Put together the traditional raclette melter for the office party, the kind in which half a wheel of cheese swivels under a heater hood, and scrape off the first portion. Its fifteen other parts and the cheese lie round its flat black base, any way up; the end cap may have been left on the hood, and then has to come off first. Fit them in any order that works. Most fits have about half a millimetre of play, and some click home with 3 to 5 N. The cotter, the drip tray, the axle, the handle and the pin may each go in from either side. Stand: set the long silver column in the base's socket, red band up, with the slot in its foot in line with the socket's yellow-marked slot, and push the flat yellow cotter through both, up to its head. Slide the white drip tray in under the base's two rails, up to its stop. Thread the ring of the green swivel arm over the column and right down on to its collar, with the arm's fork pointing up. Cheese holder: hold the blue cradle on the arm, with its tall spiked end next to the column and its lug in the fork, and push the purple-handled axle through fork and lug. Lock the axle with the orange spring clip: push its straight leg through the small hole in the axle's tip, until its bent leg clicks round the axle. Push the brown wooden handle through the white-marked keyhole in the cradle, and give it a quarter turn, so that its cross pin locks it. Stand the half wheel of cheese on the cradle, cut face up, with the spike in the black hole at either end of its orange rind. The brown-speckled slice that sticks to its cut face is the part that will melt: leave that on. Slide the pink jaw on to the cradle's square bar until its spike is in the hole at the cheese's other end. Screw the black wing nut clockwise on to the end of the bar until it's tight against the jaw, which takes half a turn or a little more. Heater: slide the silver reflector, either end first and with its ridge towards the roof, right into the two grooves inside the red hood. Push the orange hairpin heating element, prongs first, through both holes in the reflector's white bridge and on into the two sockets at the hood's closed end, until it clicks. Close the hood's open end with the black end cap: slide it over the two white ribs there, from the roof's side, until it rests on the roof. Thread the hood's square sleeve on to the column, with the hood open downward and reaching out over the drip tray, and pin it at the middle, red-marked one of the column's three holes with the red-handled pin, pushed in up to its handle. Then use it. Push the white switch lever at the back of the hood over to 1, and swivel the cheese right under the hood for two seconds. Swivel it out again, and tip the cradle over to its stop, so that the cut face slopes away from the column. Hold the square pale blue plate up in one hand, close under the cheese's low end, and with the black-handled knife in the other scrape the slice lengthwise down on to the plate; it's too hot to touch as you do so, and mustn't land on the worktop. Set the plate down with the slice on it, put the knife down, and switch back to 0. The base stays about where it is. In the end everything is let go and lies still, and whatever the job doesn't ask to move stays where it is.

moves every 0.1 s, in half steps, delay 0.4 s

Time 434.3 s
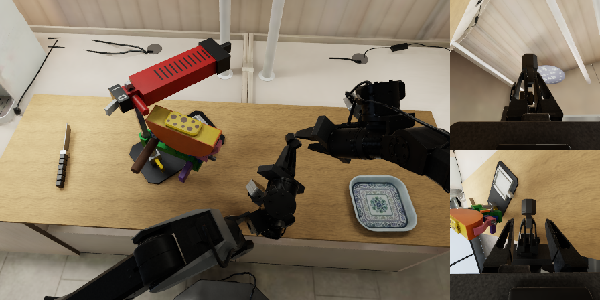C559 R543640345450572548573565480041 L538644345532493595426436520008

R493510511
R495512508498502500500
R494512506
R494512506
R495508508
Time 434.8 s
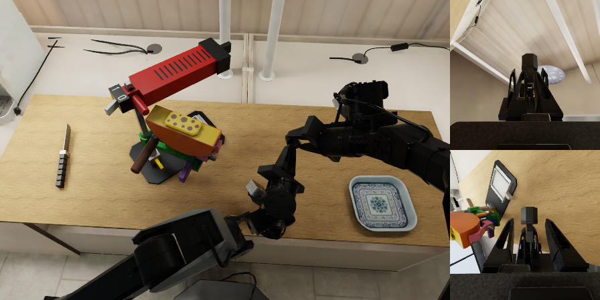C559 R540644348450573547574564480041 L538644345532493595426436520008

R496504504
hold
hold
hold
hold
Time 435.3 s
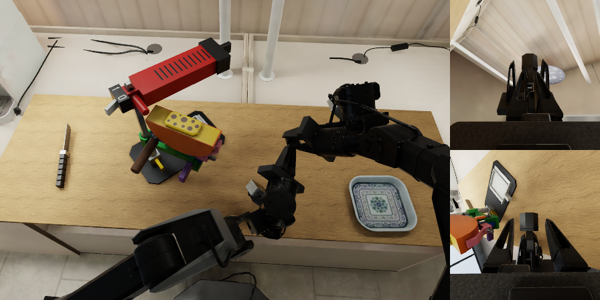C559 R539647349450573546574564478041 L538644345532493595426436520008

hold
R500498502500500500472
R500498502502500500472
R500500500500500500485
R502500500500500500490
R502500500500500500490
R502500500500500500490
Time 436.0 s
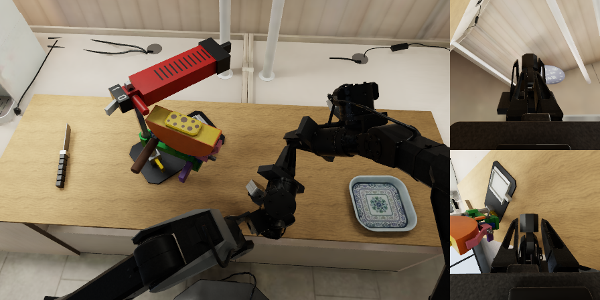C559 R539647350450573547574564478026 L538645345532493594426436520008

hold
hold
hold
hold
L500500500500500500514
L500500500500500500512
L500500500500500500508
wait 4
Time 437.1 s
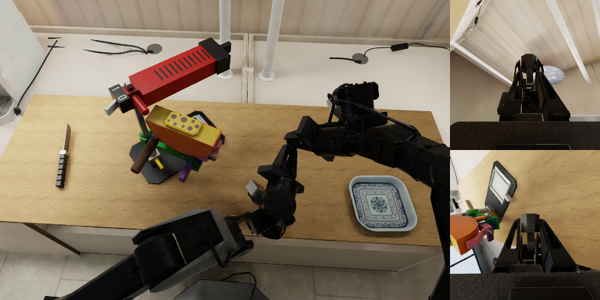C559 R538647350450573547574564479024 L538645345531493595426436520018

hold
L494500472
L486502445500502500500
L481490451498500504500
L476474472499494508500
R494506500508494493490 L462454507499486508500
R486512503513488487490 L458446525499484508500
R488510501507490491490 L469464522500490504500
R486508501510490493490 L471462520500490504500
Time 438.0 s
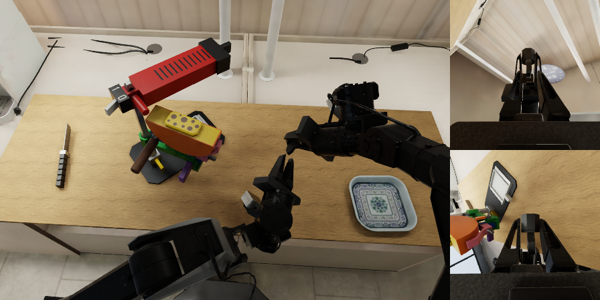C559 R538647350450573547574564479024 L535644338531494595427435519018

R486512503515488489490 L463460523497488508500
R484514501515486487490 L460446525499486508500
R482512501515484487490 L450436526498484506500
R484512503515486487490 L447444522497484508500
R484514501515486487490 L449446520497486508500
